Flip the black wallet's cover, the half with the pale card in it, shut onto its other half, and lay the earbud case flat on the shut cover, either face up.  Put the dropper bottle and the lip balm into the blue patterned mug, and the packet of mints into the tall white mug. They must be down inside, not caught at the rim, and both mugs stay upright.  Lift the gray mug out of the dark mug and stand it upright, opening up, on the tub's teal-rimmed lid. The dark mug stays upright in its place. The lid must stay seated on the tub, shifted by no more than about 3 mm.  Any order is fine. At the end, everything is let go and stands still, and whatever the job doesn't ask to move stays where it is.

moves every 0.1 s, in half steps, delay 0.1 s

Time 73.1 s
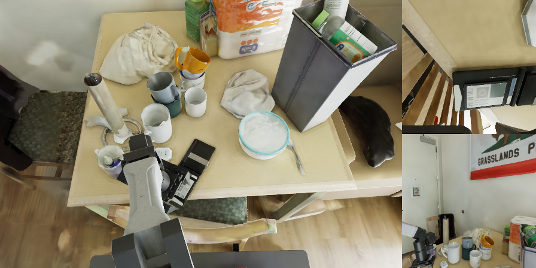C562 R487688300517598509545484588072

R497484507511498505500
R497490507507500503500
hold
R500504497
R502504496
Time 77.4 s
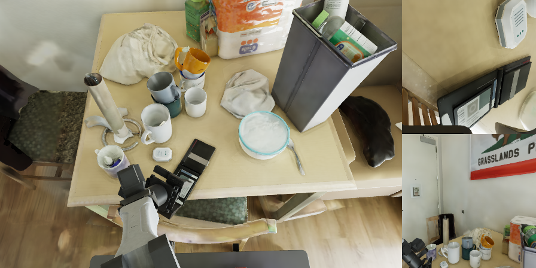C562 R488693304533580550538440571072

R503454508499500496500
R505446514500498500500
R507442517
R510438527498492511488
R513438535494484519488
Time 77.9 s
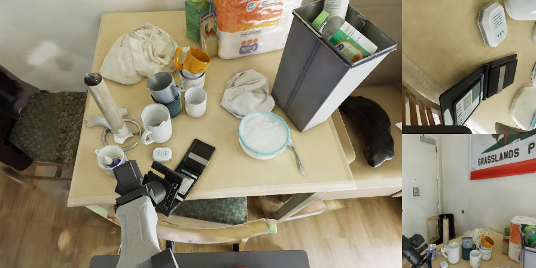C562 R488684306532579552539439569066

R518450542484480529483
R512462543475474538494
R502480540468472541486
R496494532463470544500
R492512526457470546489
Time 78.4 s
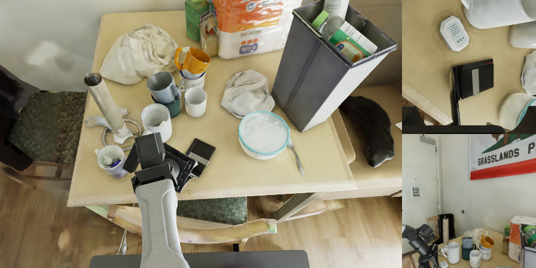C562 R494672317513585551547450573036

R490532520452470547500
R492546516449472549493
R491548511450474551500
R493552517456476552500
R495556521463478551500
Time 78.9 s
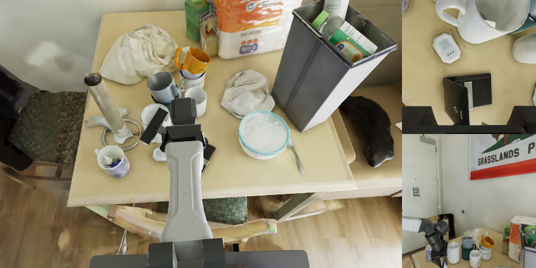C562 R497673328485593535551477583032

R496566522471482548510
R498572521478484545510
R502560526484486536509
R505542531488486528500
R502526526492488520500
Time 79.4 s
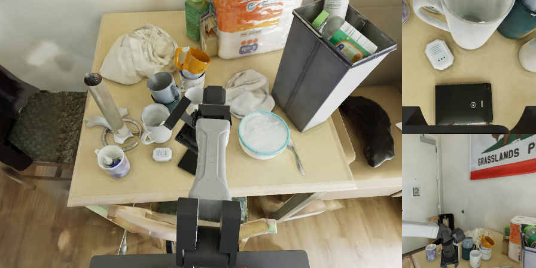C562 R501681337464590526550495586044

R497486512492490516500
R495456496489490513500
R494466492488492511500
R493494480487492509500
R494532467480494510500
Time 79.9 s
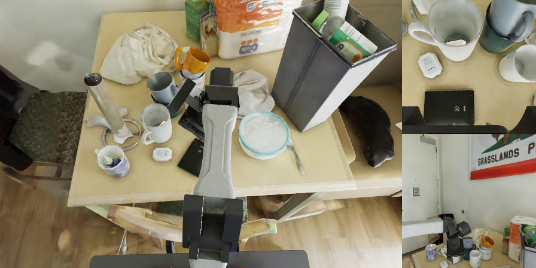C562 R501669343461587531549491587044

R497546468479494508500
R497544475481494508500
R497544482484494509500
R498536487487496507500
R499518496494498505500
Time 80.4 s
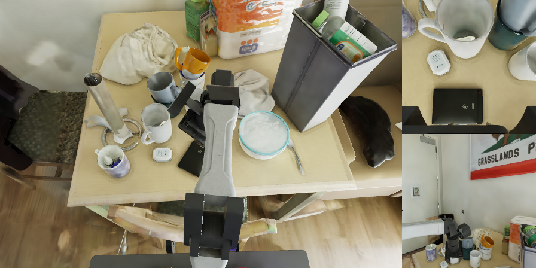C562 R501675339458588521547501588044

R500496503
R499486508506498501500
R499488508
R500496503
R501496502
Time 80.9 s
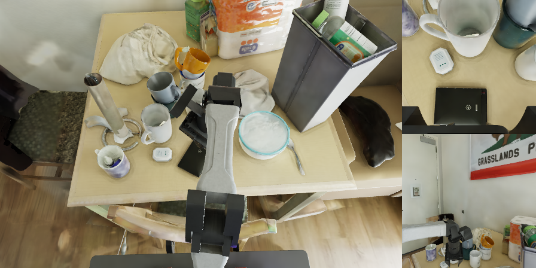C562 R501675339456588520546502589044

R501496502
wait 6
R496492518511506495500
R493488535519512492500
R479472542529526489512
R466450549539540486512
R449438542545552490512
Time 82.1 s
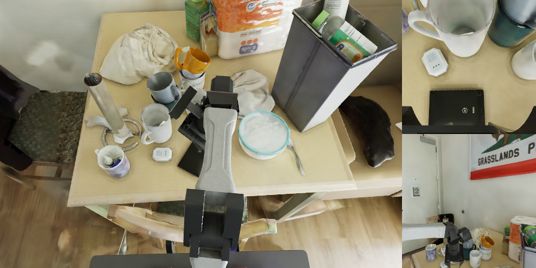C562 R498677339463588530554494584058

R444430543550558494505
R449442535548564502510
R457456526546568509505
R459474515542570517507
R456482507540570521500
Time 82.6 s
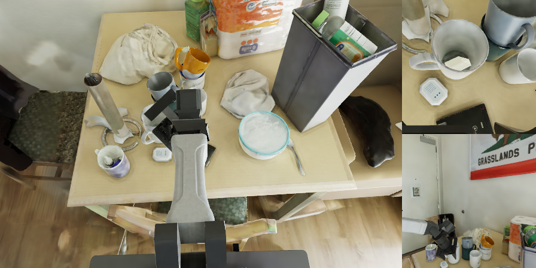C562 R487673338475579555575480563069

R451490501537570527500
R449494498536568533500
R451502491534568537500
R452508485531566539500
R461506484528562539500
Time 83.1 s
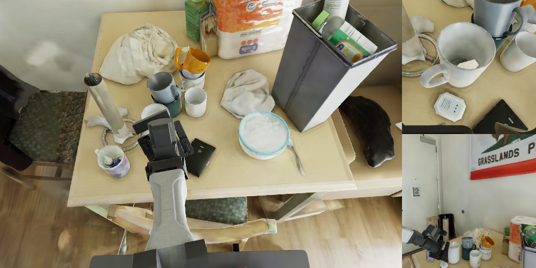C562 R476681331487569572594486531071

R465502483526556536500
R480492490521544529500
R489486495518536522500
R496478505515526514500
R499476508513518511500
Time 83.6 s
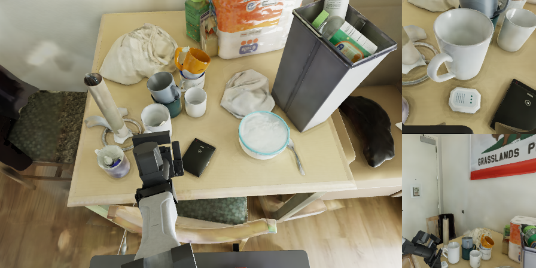C562 R471685326495563578600497509071

R497478507510512507500
R500482503506510505500
R500486500505508504500
R500488500504508502500
R500490500504506502500
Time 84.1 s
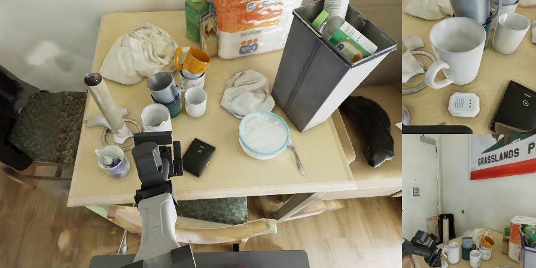C562 R471683327497560580600499505071

R498494501
hold
hold
hold
hold
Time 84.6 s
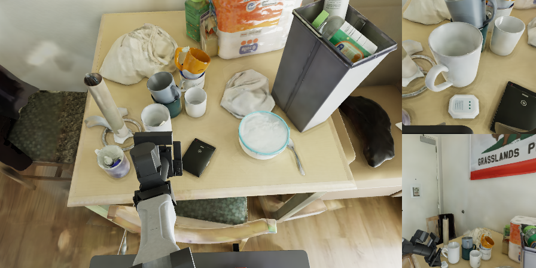C562 R471683327498559581600500503071

R493510517
R485520538501498502500
R481530556
R478538565
R483532552
R487532539
R489532533
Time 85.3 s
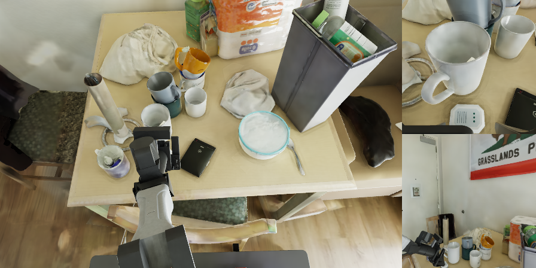C562 R469687333498559581600500503071

R488536531
R490532524
R491528521
R492524523
R492528523
